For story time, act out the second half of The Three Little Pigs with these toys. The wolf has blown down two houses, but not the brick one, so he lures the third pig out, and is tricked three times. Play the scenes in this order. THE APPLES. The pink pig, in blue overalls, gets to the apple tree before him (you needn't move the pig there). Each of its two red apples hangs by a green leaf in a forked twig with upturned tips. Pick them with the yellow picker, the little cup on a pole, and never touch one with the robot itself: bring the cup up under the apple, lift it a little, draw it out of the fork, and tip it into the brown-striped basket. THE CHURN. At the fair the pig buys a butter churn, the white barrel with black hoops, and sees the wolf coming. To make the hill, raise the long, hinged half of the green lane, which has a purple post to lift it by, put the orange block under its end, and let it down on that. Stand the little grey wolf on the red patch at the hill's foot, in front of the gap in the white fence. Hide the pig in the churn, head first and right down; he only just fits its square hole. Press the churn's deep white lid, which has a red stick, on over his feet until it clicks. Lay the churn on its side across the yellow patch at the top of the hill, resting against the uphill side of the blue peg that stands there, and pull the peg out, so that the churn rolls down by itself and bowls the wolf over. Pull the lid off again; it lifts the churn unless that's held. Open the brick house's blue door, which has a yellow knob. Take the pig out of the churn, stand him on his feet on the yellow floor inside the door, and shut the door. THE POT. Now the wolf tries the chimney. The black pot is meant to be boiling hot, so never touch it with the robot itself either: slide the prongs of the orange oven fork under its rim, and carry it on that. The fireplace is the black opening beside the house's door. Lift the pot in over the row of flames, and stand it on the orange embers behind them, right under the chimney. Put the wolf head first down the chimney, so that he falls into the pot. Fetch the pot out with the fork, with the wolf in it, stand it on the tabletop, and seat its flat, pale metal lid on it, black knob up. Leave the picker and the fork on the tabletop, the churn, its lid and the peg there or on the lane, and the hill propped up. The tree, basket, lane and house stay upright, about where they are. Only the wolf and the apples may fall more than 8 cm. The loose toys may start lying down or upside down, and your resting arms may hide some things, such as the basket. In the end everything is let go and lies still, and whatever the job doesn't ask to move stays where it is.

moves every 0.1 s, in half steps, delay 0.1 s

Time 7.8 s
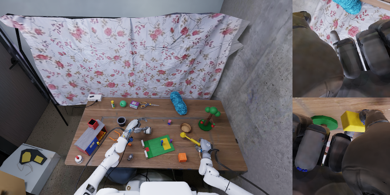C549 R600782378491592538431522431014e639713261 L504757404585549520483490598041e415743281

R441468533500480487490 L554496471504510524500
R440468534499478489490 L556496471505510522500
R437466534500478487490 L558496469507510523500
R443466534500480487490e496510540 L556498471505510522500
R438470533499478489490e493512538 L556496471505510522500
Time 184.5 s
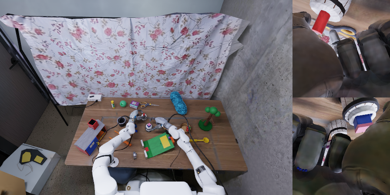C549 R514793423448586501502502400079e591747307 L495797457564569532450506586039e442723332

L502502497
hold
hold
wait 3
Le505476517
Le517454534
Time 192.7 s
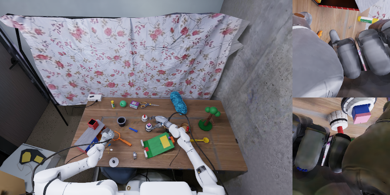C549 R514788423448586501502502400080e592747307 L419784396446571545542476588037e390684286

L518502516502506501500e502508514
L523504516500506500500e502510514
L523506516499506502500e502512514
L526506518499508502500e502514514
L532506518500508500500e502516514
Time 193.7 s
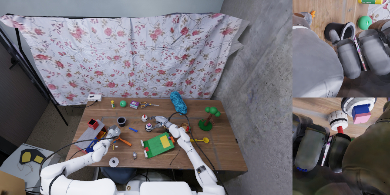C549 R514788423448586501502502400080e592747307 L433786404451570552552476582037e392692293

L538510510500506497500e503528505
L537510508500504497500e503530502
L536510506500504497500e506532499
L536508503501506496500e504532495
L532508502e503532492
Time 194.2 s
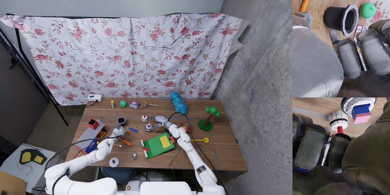C549 R514788423448586501502502400080e592747307 L441788407455572554555474580037e392698294

L526506500500502497500e503532490
L522506497501502496500e504532485
L517504495501500496500e502530481
L511504493e503530480
L503502492500498497500e503528474
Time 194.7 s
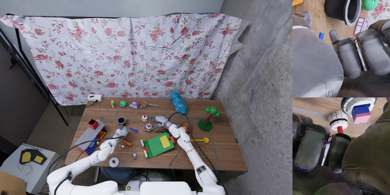C549 R514788423448586501502502400080e592747307 L447789406458573554555472579037e393706290

L497500490501496496500e502526471
L489500489e501522470
L483500486498494499500e500520467
L476498489500492500500e500518467
L471496488500494500500e500514464
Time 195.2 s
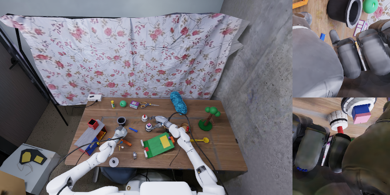C549 R514788423448586501502502400080e592747307 L444789404458574553551471581037e394711283

L467496484500494500500e498510463
L460496483500492500500e498506463
L455496483499492502500e498504463
L454496481499492504500e498502463
L451492482499492504500e497498465
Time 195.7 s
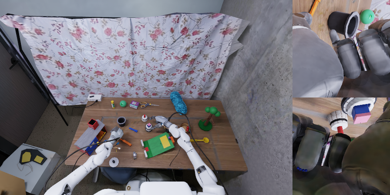C549 R514788423448586501502502400080e592747307 L436788401455574550547471584037e393713275

L454492481499492504500e498496468
L452492483499492504500e498496470
L458492482499494504500e498494470
L460492483499494504500e498494473
L461492485499494504500e497492478
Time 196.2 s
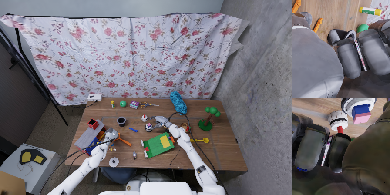C549 R514788423448586501502502400080e592747307 L424786396449572547542473587037e393712267

L464492487499496504500e498492480
L470492489499496504500e498494483
L475494490e498496486
L483496492e499496489
L489498494e499498494
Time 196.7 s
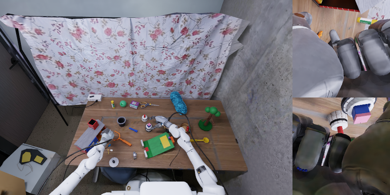C549 R514788423448586501502502400080e592747307 L418784394446571545540475588037e393711264

L494498498e500498497
hold
hold
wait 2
L482502478499506512500
L465504454497514523500
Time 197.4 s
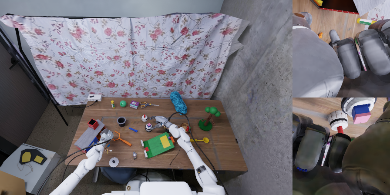C549 R514788423448586501502502400080e592747307 L417784393445570545541475588037e392710262

L459508442495520526500
L457510441495520526500e505494438
L455506444496516525500e507504439
L463504453498512519500
L473500466498510516500
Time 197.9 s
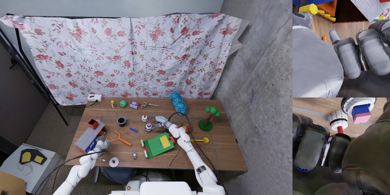C549 R514788423448586501502502400080e592747307 L407785380438558553559489580037e393706251

L486502479498504509500
L490500484499504507500
L490498484499506507500
L488500483499506507500
L490500487499506507500
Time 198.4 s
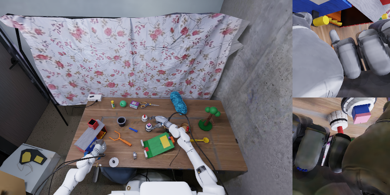C549 R514788423448586501502502400080e592747307 L402786375437553556564495577037e393704245

L491502485498504506500
L491500488498504506500
L491500488501504506500
L493500489501504506500
L496500492
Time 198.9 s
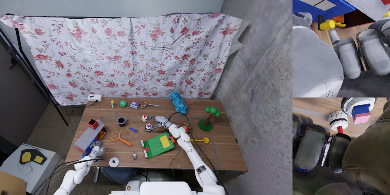C549 R514788423448586501502502400080e592747307 L400786372436550558567500574037e393703243

hold
hold
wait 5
L510504520
L519508540
L517512549
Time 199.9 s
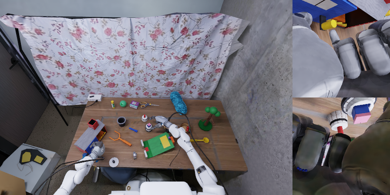C549 R514788423448586501502502400080e592747307 L401787374436550558567501574037e393703245

L511516544
L499522530
L494522521e505528517
L490524513e508534506
L490522515
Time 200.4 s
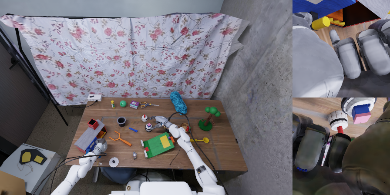C549 R514788423448586501502502400080e592747307 L402792381436550558568501574037e392706254

L493512512501500498465
L496502505500500500465
L495496503500500500491
L495496503500500500491
L495496503502498501491
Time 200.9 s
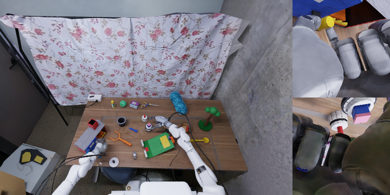C549 R514788423448586501502502400080e592747307 L402794382437551559568500573012e392708254

L511496486502508501491
L527498465502518501491
L530498452500522500491e507498452
L526496447500522500491e507496449
L517496450501520498491
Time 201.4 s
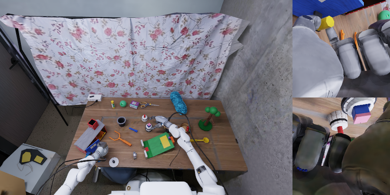C549 R514788423448586501502502400080e592747307 L407794373446550567578501562012e393707248

L509496456501516498491
L504496465500512500491
L500496480
L498496486500506500491
L498496483501506498491
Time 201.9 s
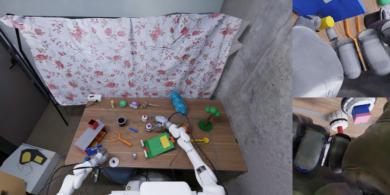C549 R514788423448586501502502400080e592747307 L409794366453551572584501554012e394705241

L498496483501506498491
L496496486502506501491
L497496488
L497496488501504498491
L497496488501506498491
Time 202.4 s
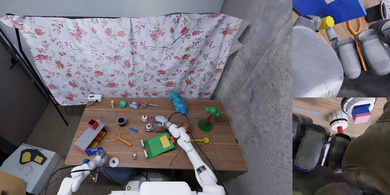C549 R514788423448586501502502400080e592747307 L409794361458551575587500549012e395703238

L496496492
L497496498
L499496502
L498496503
L498496503
L498496503
L499496502
L499496502
L500496503
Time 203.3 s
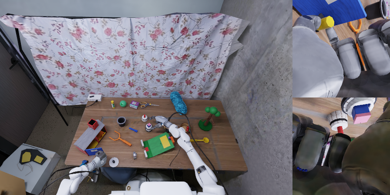C549 R514788423448586501502502400080e592747307 L409794359459551576588500547012e395703237

L500498503
L500498503
L500498503
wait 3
L500498503500500500527
L502496504502500501527
L511464486500500500518
L522444459
L514432470486490504465
